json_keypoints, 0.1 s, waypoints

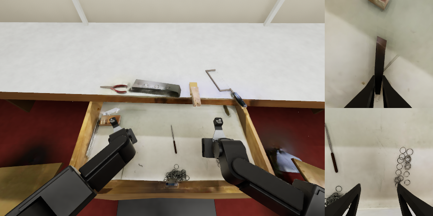R 371 -175 124, 30 -2 -95, -3 -100 2, 59. L 412 199 46, 20 15 -97, 51 -86 -3, 11. Base. Camera 219 24 710, 49 0 -87, 0 -100 0
{"right": {"points": [334.7, -172.1, 238.7, 372.1, -135.3, 123.7, 370.0, -214.2, 124.9]}, "left": {"points": [388.2, 181.1, 162.2, 419.9, 185.1, 45.5, 403.8, 212.1, 46.3]}, "base": [0.0, 0.0, 0.000]}

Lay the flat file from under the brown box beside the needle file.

{"right": {"points": [334.8, -171.5, 238.5, 372.0, -134.5, 123.3, 370.0, -214.9, 124.9]}, "left": {"points": [385.6, 128.2, 169.4, 416.2, 131.0, 53.0, 408.3, 149.3, 53.1]}}
